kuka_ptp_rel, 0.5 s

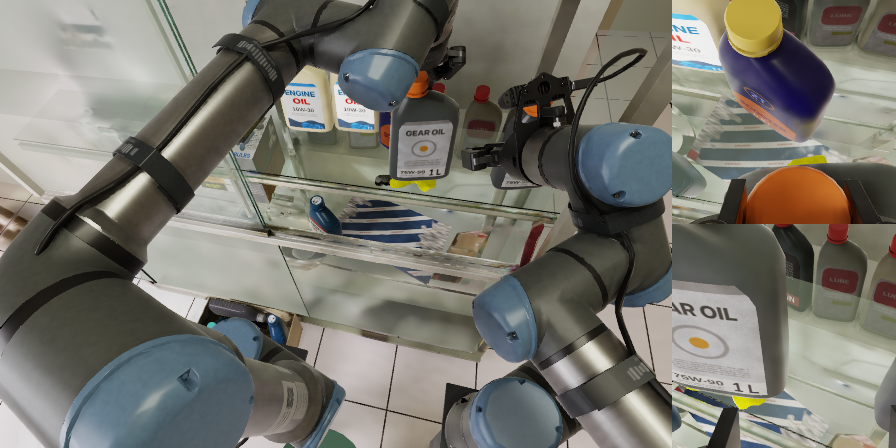R joints -47 -43 -134 -47 77 12, 378 -146 590, 68 30 -67, 41 -91 0, 67. L joints -109 -80 -95 -70 103 -26, 462 -5 646, 46 8 -89, 17 -99 0, 45. Camera -131 -64 1102, 51 22 -83, 25 -96 -10

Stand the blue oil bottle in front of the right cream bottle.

R: PTP_REL {A1 2.62, A2 0.30, A3 -1.77, A4 2.37, A5 0.38, A6 -0.60}
R: GRIP(67.9)
L: PTP_REL {A1 -5.25, A2 -16.51, A3 16.70, A4 -3.50, A5 4.18, A6 -11.10}
L: GRIP(5.1)
